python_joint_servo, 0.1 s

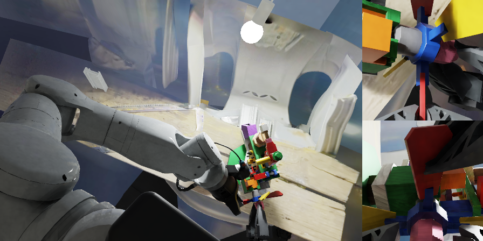R joints -96 -54 20 -62 -49 9 -68, 245 -116 95, 83 56 -1, 5 -6 100, 44. L joints 63 -51 -9 -103 -85 32 22, 225 -62 104, 4 -60 -80, -52 -70 49, 3. Camera 78 26 972, 27 19 -94, 59 -81 0
right.servo_j([-1.682, -0.945, 0.351, -1.088, -0.853, 0.153, -1.191])
right.gripper.move(0.044)
left.servo_j([1.101, -0.898, -0.157, -1.803, -1.478, 0.553, 0.383])
left.gripper.move(0.003)

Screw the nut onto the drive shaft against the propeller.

right.servo_j([-1.680, -0.944, 0.355, -1.088, -0.851, 0.151, -1.192])
left.gripper.move(0.000)
